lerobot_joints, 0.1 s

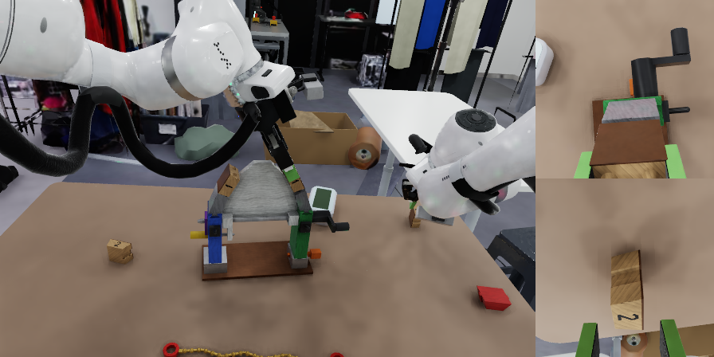R joints 2 18 -4 -119 -19 167 -147, 706 -422 76, 49 -12 -87, 24 97 0, 42. L joints -12 13 -24 -97 -19 128 58, 545 -51 247, 7 -47 -88, -99 -15 0, 44. Camera -115 16 593, 87 -3 -49, -1 -100 6
{"right_j1.pos": 1.7, "right_j2.pos": 18.3, "right_j3.pos": -3.7, "right_j4.pos": -118.8, "right_j5.pos": -19.3, "right_j6.pos": 166.8, "right_j7.pos": -147.1, "right_grip.pos": 48, "left_j1.pos": -12.4, "left_j2.pos": 12.9, "left_j3.pos": -24.3, "left_j4.pos": -97.4, "left_j5.pos": -18.8, "left_j6.pos": 128.4, "left_j7.pos": 57.6, "left_grip.pos": 50}

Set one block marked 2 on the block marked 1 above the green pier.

{"right_j1.pos": 1.0, "right_j2.pos": 20.4, "right_j3.pos": -3.3, "right_j4.pos": -117.6, "right_j5.pos": -18.9, "right_j6.pos": 167.9, "right_j7.pos": -147.9, "right_grip.pos": 48, "left_j1.pos": -12.3, "left_j2.pos": 13.1, "left_j3.pos": -24.4, "left_j4.pos": -97.6, "left_j5.pos": -19.1, "left_j6.pos": 128.8, "left_j7.pos": 57.8, "left_grip.pos": 5}
